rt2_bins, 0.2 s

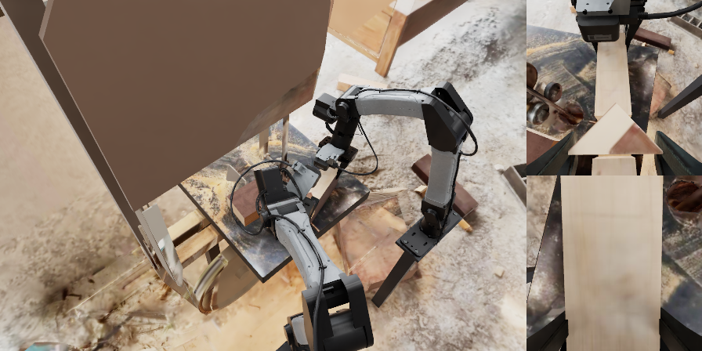R 302 -132 75, -12 35 -93, 96 29 -1, 50. L 250 37 166, 21 -74 -64, -96 -27 0, 60. Camera -105 465 1015, 45 -37 -81, -64 -77 0

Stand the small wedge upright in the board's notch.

0 128 128 128 128 128 128 157 127 127 120 126 129 128 207
